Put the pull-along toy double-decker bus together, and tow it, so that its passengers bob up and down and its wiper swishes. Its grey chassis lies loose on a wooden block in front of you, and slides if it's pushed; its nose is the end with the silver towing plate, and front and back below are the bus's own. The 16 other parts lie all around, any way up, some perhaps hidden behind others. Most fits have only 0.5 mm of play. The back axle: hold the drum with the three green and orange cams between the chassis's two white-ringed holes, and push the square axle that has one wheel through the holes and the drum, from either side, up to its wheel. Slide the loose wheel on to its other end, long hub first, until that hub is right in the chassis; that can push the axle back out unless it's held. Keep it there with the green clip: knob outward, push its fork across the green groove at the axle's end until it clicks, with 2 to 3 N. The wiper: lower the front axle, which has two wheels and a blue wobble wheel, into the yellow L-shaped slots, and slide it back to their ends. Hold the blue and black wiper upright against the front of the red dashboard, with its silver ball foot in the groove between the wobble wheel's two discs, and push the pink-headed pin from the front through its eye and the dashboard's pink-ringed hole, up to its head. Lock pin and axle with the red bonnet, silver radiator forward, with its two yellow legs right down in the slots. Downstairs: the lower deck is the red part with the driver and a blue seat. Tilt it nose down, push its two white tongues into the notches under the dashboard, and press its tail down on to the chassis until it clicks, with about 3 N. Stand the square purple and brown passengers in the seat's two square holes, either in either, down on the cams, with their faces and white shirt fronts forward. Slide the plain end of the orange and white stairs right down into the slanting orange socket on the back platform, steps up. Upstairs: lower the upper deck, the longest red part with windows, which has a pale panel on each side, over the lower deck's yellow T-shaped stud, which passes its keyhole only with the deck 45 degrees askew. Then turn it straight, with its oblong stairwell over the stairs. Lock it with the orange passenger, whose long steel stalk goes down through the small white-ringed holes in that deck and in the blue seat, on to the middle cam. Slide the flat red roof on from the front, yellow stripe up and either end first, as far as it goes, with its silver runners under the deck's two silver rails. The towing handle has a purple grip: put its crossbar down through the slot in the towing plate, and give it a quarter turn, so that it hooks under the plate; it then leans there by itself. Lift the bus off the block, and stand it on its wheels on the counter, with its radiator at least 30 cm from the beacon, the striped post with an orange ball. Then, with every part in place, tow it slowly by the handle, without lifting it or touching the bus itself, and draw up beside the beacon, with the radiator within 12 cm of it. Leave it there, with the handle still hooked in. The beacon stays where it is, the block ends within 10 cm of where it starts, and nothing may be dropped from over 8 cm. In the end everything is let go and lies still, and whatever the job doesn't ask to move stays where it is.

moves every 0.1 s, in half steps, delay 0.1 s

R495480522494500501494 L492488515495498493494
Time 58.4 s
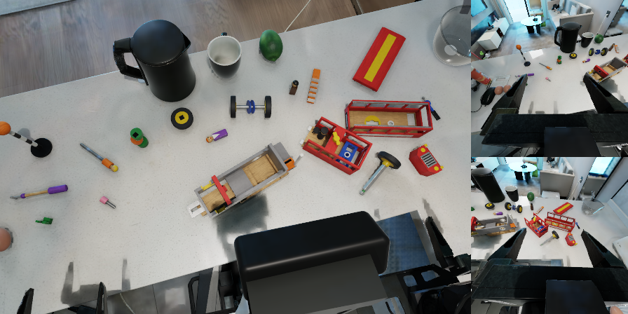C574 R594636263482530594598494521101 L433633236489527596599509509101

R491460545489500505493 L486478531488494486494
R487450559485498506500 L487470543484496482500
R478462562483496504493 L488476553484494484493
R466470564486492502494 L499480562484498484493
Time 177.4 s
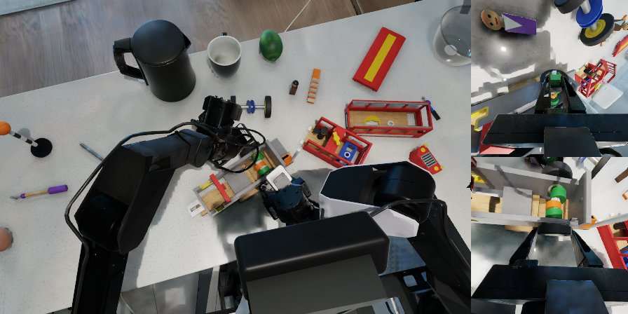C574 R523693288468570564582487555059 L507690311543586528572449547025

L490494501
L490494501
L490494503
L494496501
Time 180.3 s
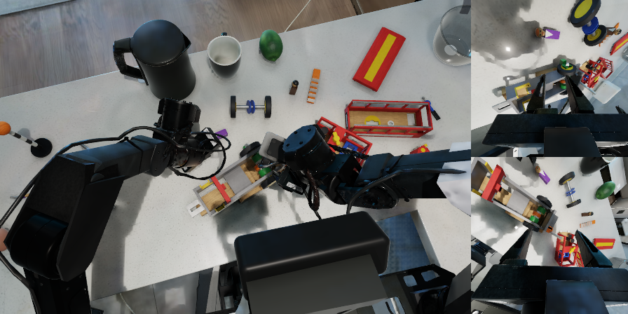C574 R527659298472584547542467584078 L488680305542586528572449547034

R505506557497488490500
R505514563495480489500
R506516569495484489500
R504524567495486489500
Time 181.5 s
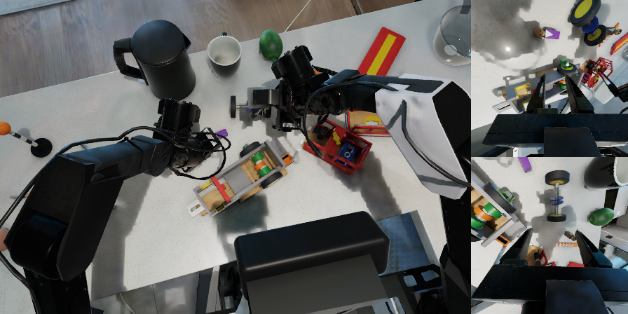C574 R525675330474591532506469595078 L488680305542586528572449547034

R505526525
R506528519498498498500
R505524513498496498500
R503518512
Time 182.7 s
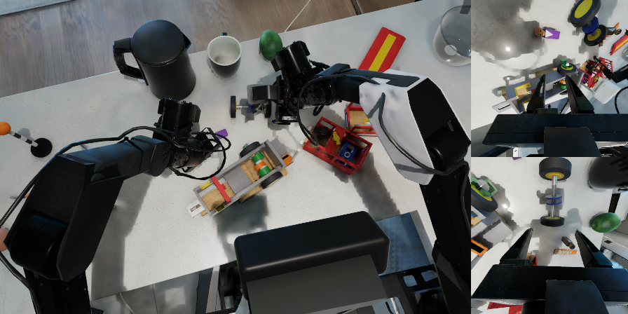C574 R526683336473592530501470595078 L488680305542586528572449547034

hold
R496518500512498499500
R490536499526496499500
R493532491516498498500
R491528491
R491522511504500500500
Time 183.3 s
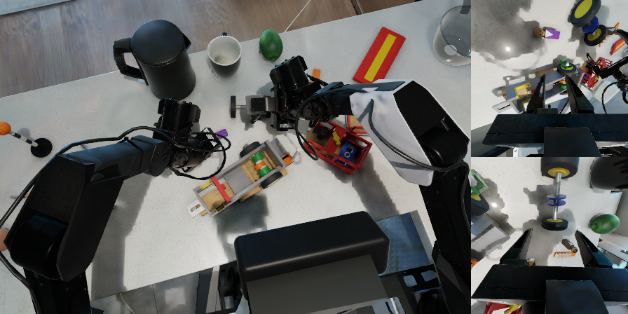C574 R525689336474589538499460592078 L488680305542586528572449547034

R492522517
R495526511
R497522510
R499516512
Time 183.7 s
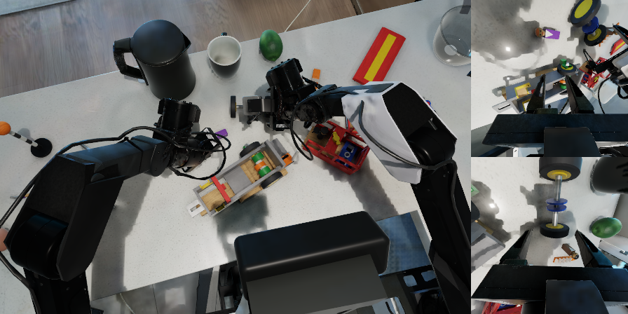C574 R523693338473588540499459591078 L488680305542586528572449547034

R499514510
R499514508
R497516506
R497512506
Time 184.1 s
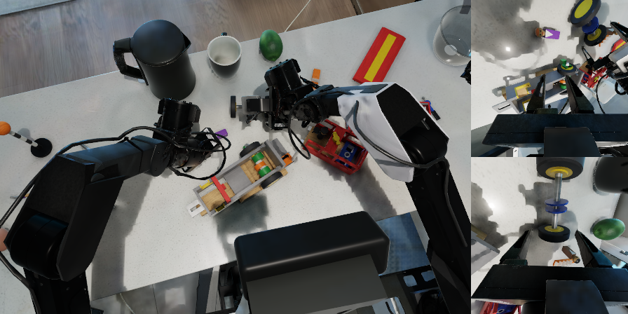C574 R523695340473588540500459591078 L488680305542586528572449547034

R500506504500500500460
R500502502502500500460
R500500502502500500460
R500500502500500500460
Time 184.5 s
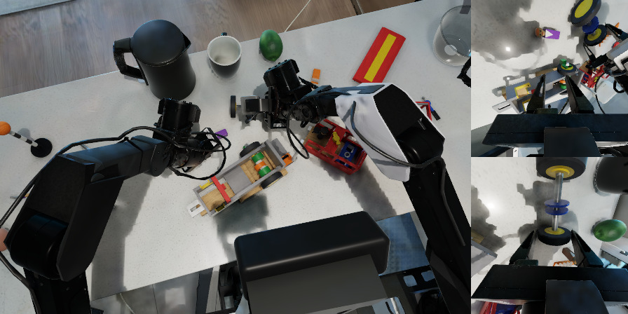C574 R522696340473588540499458591060 L488680305542586528572449547034

R500498502500500500460
R500500500500500500460
hold
hold
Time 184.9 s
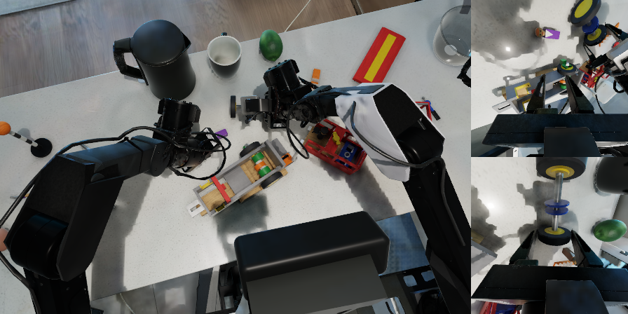C574 R522696340473588540499458591059 L488680305542586528572449547034

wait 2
R498458502502502502490 L492474529
R498416502502504502490 L485450559
R509382509503516508490 L480432586
R514366520506526517490 L475430590
R518382514504524515490 L483460554
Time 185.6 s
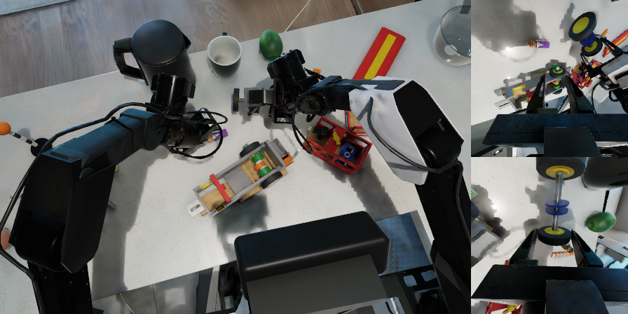C574 R524684340474587541507460591059 L487671314542586527573450547034

R519406506503520512490 L491486525
R520420504503518510490 L496502502
R514448504503512506490 L496504502
R516444502503512508490 L496500503
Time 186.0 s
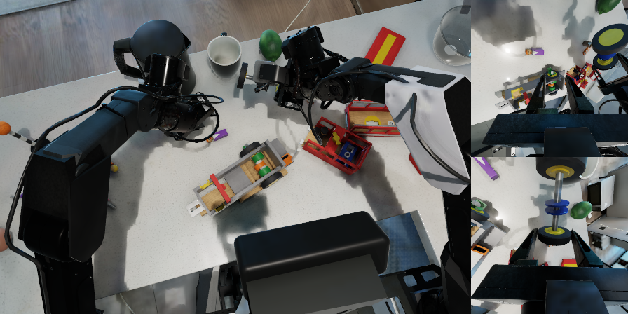C574 R528667342473585546523459588059 L486668319542586528572449547034

R520436498501516510490 L496500503
R524420499503520512490
R514438504505512511490
R515442494501514510490
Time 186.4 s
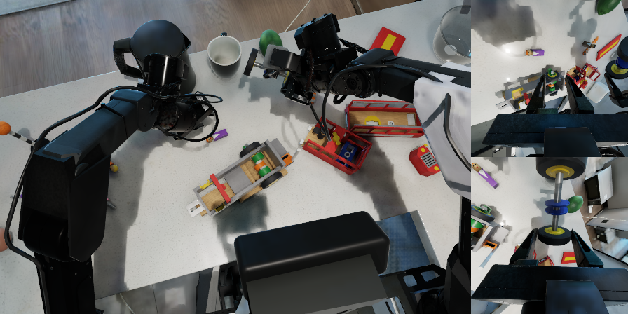C574 R531656341473583549534461585059 L485667319542586528572449547034

R522440485494522513490
R520442484495518511490
R505454478492518513490
R490478465482520516490
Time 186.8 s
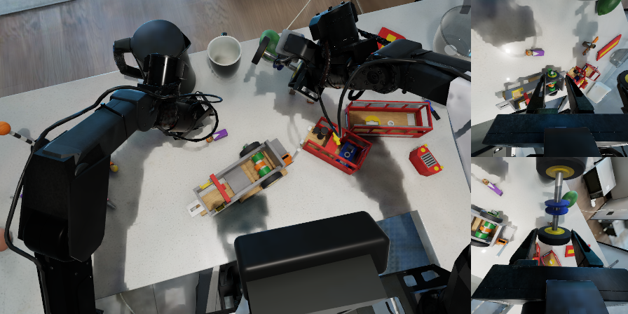C574 R534648338473583549548468582059 L485668319542586528572449547034

R479518453473516511490
R471540454471510507490
R476538467479506504490
R478548461476506501490
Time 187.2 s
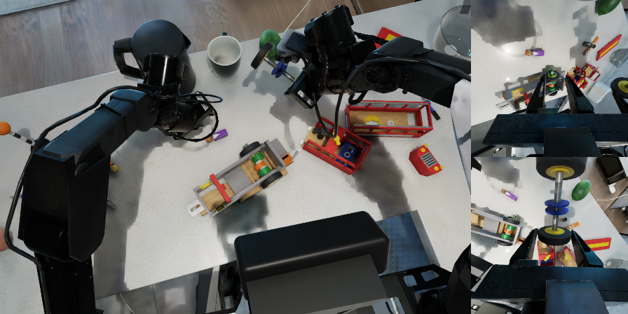C574 R532650331473588538560484579059 L485668319542586528572449547034

R475550453472510501490
R478536461478508501490
R475530457480506502490
R472534446474510501490
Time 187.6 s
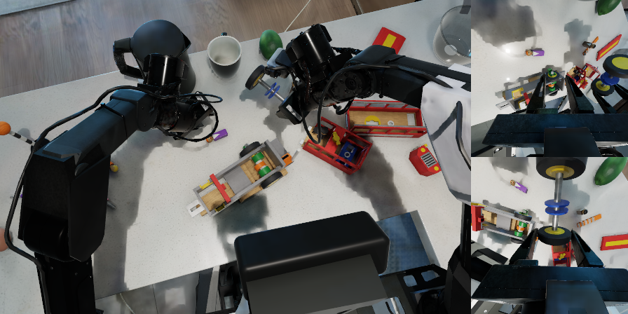C574 R529659323475594525565498576059 L485668319542586528572449547034

R472530450478506499490
R464522451480504500490
R456518444480506502490
R449514437479506504490
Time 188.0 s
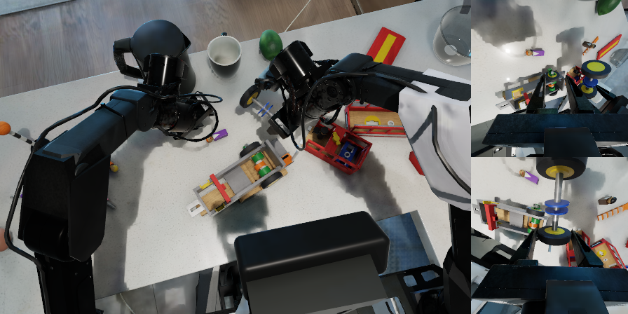C574 R524664314476596512570509571059 L485668319542586528572449547034

R447508435481504504490
R445500437483502506490
R443494437485500506490
R463494459492498503490
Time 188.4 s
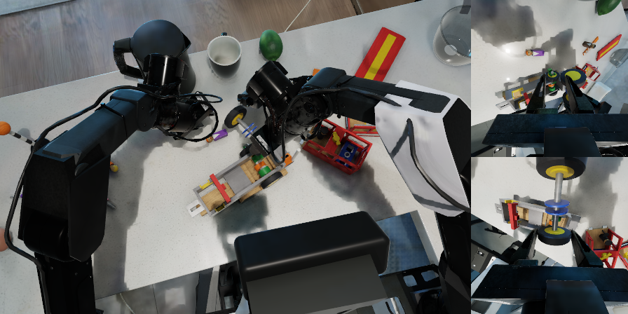C574 R515666302474596500573520565059 L485668319542586528572449547034

R465492456492498503490
R462490445490502503490
R452488432486500502490
R466492452492498503490
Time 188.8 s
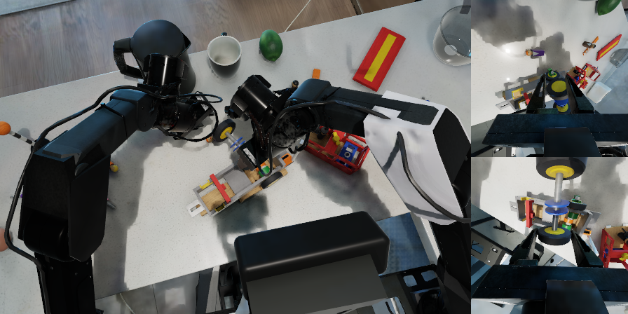C574 R508664293472596494574525563059 L485668319542586528572449547034

R469502454498502500490
R468508444500506498490
R458508427500502498490
R472504448
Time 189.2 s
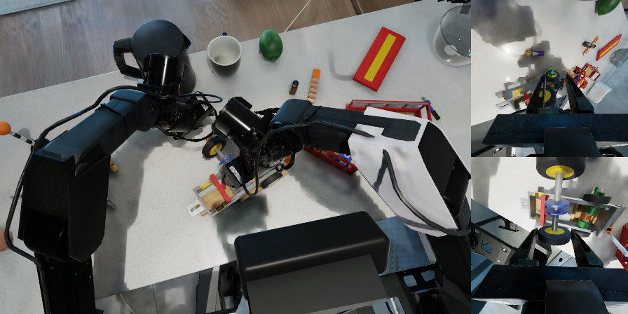C574 R502665283473596492576526559059 L485668319542586528572449547034

R475514459508502499490
R476524465516508498490
R473524452515504496490
R475520457510502497490
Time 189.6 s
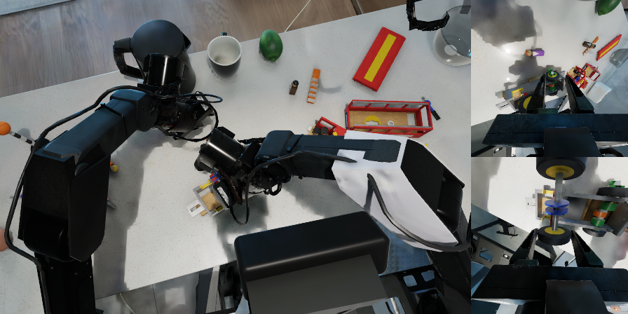C574 R497669276475597500579520558059 L485668319542586528572449547034

R483510474506500499490
R490512481508500499490
R492512483512504499490
R490512479510504499490
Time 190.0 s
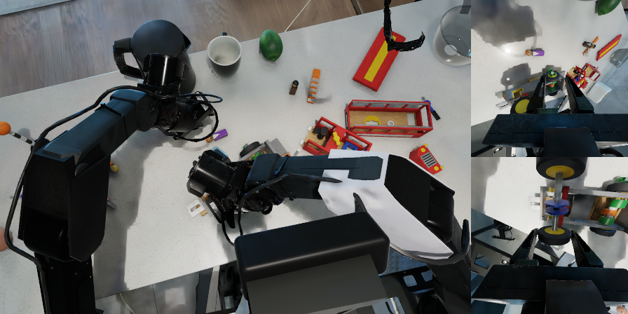C574 R495671272476597507580515558059 L485668319542586528572449547034

R490510479508502499490
R490510485508502499490
R492510485508502501490
R492510483508502501490
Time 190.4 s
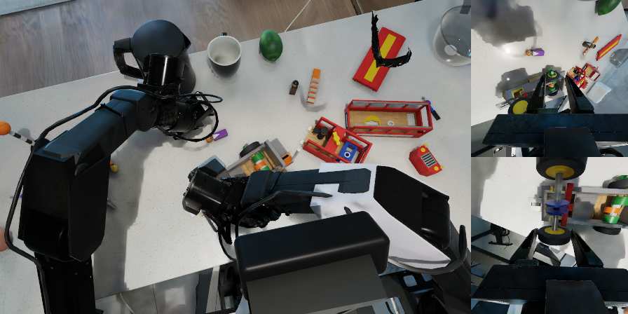C574 R493673270477596514582511556059 L485668319542586528572449547034

R494508485506500499490
R493502489
R497500494
R498498498
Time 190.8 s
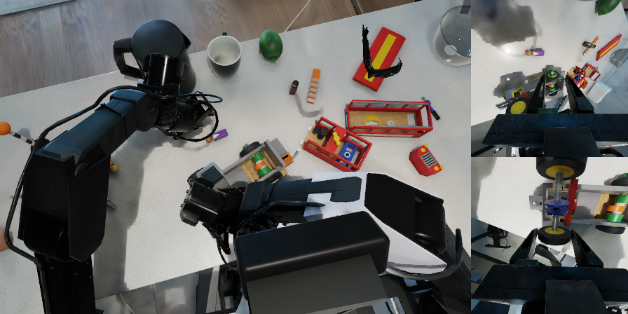C574 R493675268478596517582509556059 L485668319542586528572449547034

R498498496
R498498498
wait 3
R498512502502502500490
R498524504
R500530504
R503524504
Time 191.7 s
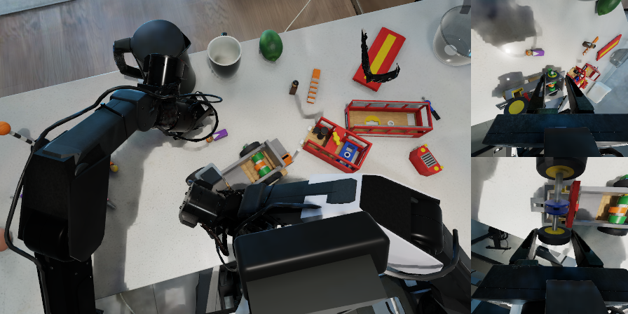C574 R491677268477595519583509556059 L485668319542586528572449547034

R503516506
R502516504
R502516504
R502518504
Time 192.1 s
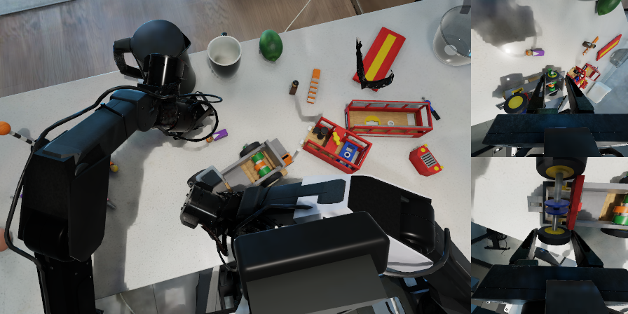C574 R492680268477596519583509556059 L485668319542586528572449547034

R502520502
R504516502
R502510502
R502504504
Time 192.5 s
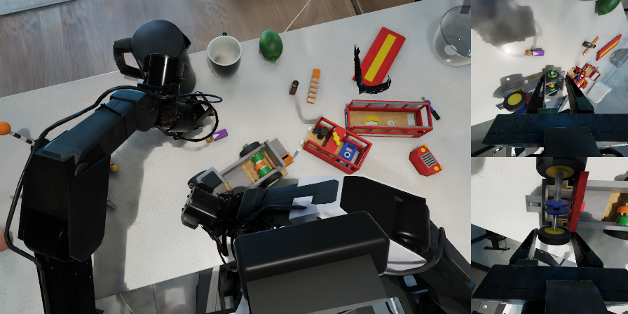C574 R492683268478596519583508556059 L485668319542586528572449547034

R502502504
R502502504
R502502504
hold
hold
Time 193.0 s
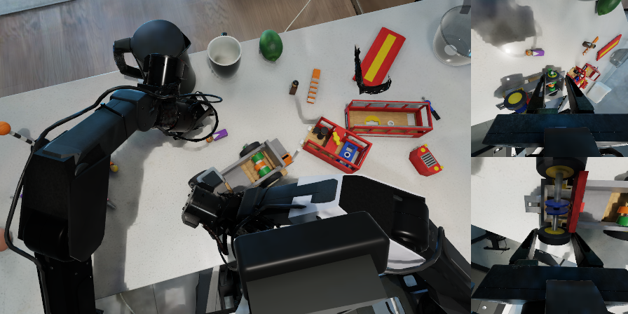C574 R492683268478596519583508556059 L485668319542586528572449547034

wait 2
R500512502500498502490
R500522502
R504530502
R502532500
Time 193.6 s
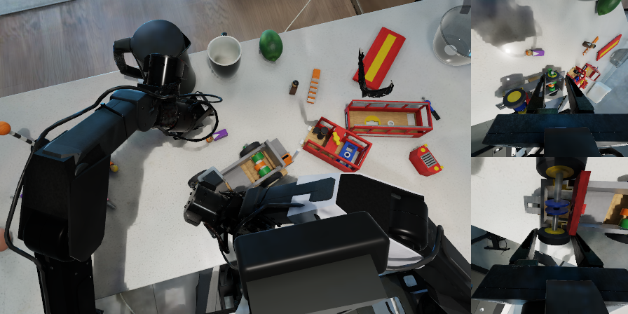C574 R492685269476595518582510556059 L485668319542586528572449547034

R502532500
R502532500
R502520500
R506510503500502502490
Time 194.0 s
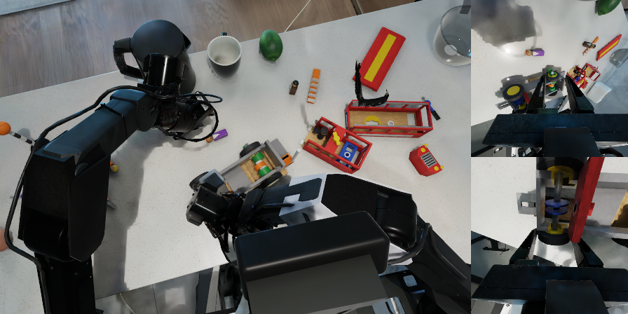C574 R492691269476595518582510556059 L485668319542586528572449547034

R509502507
R513500510
R517500512
R513500510
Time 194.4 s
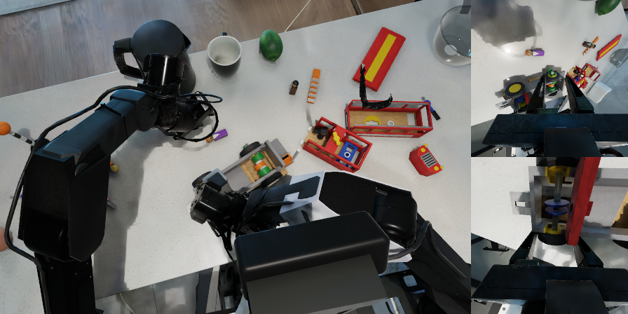C574 R493693269475595518582511556059 L485668319542586528572449547034

R515500510
R515500510
R517500510
R511500507
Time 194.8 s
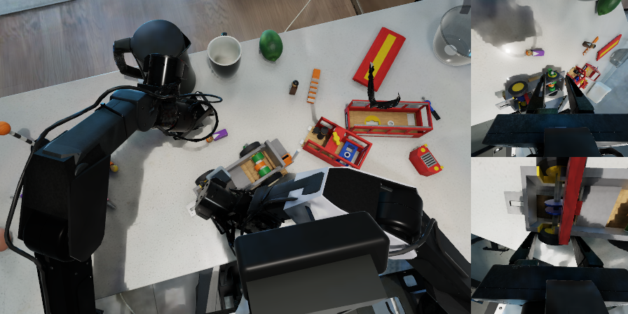C574 R495693271475595518582511556059 L485668319542586528572449547034

R506500503
R506500503
R506500503
R506500503
R506500503
R504498502
R504498502
R504500502
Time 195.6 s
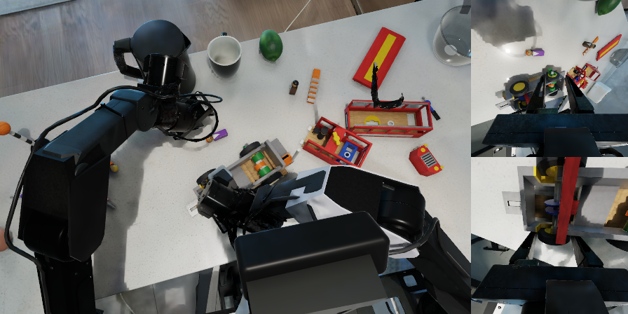C574 R496693271475595518582511556059 L485668319542586528572449547034

hold
hold
hold
R502500502500500498514
R502502502500502498512
